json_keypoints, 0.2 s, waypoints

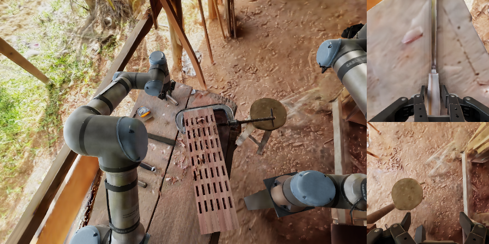R 407 -701 256, 11 -15 -98, -48 -87 8, 88. L 652 23 13, 0 0 -100, 54 -84 -1, 35. Camera 3 0 958, 44 -3 -90, -22 -97 -8
{"right": {"points": [394.1, -683.6, 373.8, 433.1, -654.2, 251.7, 381.0, -748.1, 259.9]}, "left": {"points": [652.2, 22.9, 133.2, 666.6, 0.6, 13.0, 637.1, 46.4, 13.3]}}

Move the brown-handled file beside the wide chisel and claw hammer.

{"right": {"points": [394.1, -683.6, 373.6, 433.1, -654.3, 251.5, 381.0, -748.1, 259.8]}, "left": {"points": [652.3, 22.9, 131.3, 657.3, 15.0, 11.3, 646.5, 31.9, 11.4]}}
